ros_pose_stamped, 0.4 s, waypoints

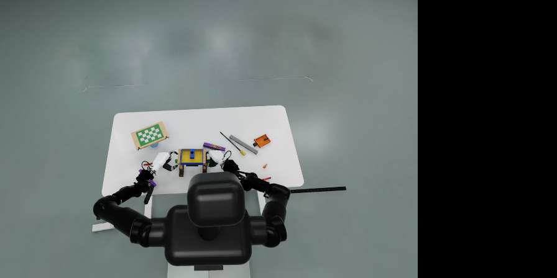R 421 18 58, 0 86 -52, 100 0 -1, 43, tips -45 117 186, -46 179 203, -49 123 148, -68 130 138, -88 137 128. L 422 182 74, 13 -87 -47, 96 0 27, 61, tips 35 100 189, 37 193 199, 43 125 148, 65 130 140, 85 134 133. Camera -90 -7 1309, 47 0 -88, -1 -100 0
right_pose: {position: {x: 0.4213, y: 0.0178, z: 0.0578}, orientation: {x: -0.617, y: -0.615, z: -0.346, w: 0.349}}
right_gripper: {position: 0.0429}
right_thumb: {thumb_x: -0.0447, thumb_y: 0.1168, thumb_z: 0.1860}
right_index: {index_x: -0.0456, index_y: 0.1788, index_z: 0.2031}
right_middle: {middle_x: -0.0492, middle_y: 0.1234, middle_z: 0.1485}
right_ring: {ring_x: -0.0683, ring_y: 0.1300, ring_z: 0.1377}
right_little: {little_x: -0.0875, little_y: 0.1368, little_z: 0.1278}
left_pose: {position: {x: 0.4223, y: 0.1819, z: 0.0738}, orientation: {x: 0.655, y: 0.555, z: -0.268, w: 0.437}}
left_gripper: {position: 0.0612}
left_thumb: {thumb_x: 0.0353, thumb_y: 0.1002, thumb_z: 0.1888}
left_index: {index_x: 0.0367, index_y: 0.1934, index_z: 0.1986}
left_middle: {middle_x: 0.0433, middle_y: 0.1250, middle_z: 0.1477}
left_ring: {ring_x: 0.0646, ring_y: 0.1302, ring_z: 0.1405}
left_little: {little_x: 0.0854, little_y: 0.1342, little_z: 0.1330}

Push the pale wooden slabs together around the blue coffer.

right_pose: {position: {x: 0.4213, y: 0.0178, z: 0.0578}, orientation: {x: -0.618, y: -0.615, z: -0.346, w: 0.348}}
right_gripper: {position: 0.0000}
right_thumb: {thumb_x: -0.0447, thumb_y: 0.1165, thumb_z: 0.1861}
right_index: {index_x: -0.0456, index_y: 0.1787, index_z: 0.2031}
left_pose: {position: {x: 0.4210, y: 0.1638, z: 0.0589}, orientation: {x: 0.657, y: 0.562, z: -0.271, w: 0.424}}
left_gripper: {position: 0.0682}
left_index: {index_x: 0.0368, index_y: 0.1933, index_z: 0.1986}
